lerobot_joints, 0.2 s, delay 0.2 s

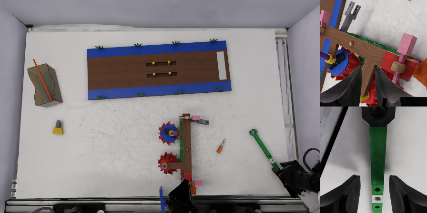R joints -49 89 50 -53 9 101, 168 -485 26, -13 -10 -99, -51 86 -2, 35. L joints -86 89 60 -2 -37 21, 144 -100 179, 65 -64 -41, -72 -34 -61, 13. Camera 310 -6 841, 13 -1 -99, 0 -100 1
{"right_j1.pos": -48.7, "right_j2.pos": 88.8, "right_j3.pos": 50.3, "right_j4.pos": -53.4, "right_j5.pos": 9.1, "right_j6.pos": 101.3, "right_grip.pos": 41, "left_j1.pos": -85.6, "left_j2.pos": 88.9, "left_j3.pos": 60.1, "left_j4.pos": -2.0, "left_j5.pos": -36.9, "left_j6.pos": 21.3, "left_grip.pos": 15}

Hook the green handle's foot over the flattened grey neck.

{"right_j1.pos": -49.1, "right_j2.pos": 89.4, "right_j3.pos": 48.8, "right_j4.pos": -52.0, "right_j5.pos": 9.0, "right_j6.pos": 101.4, "right_grip.pos": 42, "left_j1.pos": -85.6, "left_j2.pos": 88.9, "left_j3.pos": 60.1, "left_j4.pos": -2.0, "left_j5.pos": -36.9, "left_j6.pos": 21.3, "left_grip.pos": 14}
